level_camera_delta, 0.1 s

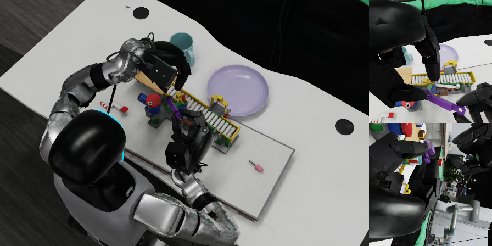R -13 1129 681, -61 -16 78, 75 -44 49, 13, tips -8 75 129, -6 97 127, -48 45 62. L -32 1090 738, 2 94 -34, -93 -11 -34, 21, tips 6 -74 130, 7 -99 129, -40 -46 63. Camera 1383, 0 86 50, 100 0 0

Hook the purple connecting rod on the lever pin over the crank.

R497503501502507479487 L513498499496515515510t500501500i500500500
